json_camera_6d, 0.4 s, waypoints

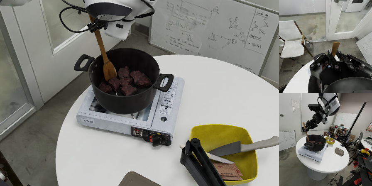R -144 -216 1068, -50 11 86, 70 -53 48, 23. Camera 941, 0 -67 -74
{"arm": {"position": [-0.144, -0.216, 1.068], "rotation": [-0.506, -0.842, -0.185, 0.703, -0.527, 0.477], "gripper": 0.023}}

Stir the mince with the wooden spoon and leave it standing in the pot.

{"arm": {"position": [-0.144, -0.215, 1.067], "rotation": [-0.508, -0.841, -0.185, 0.698, -0.528, 0.484], "gripper": 0.000}}
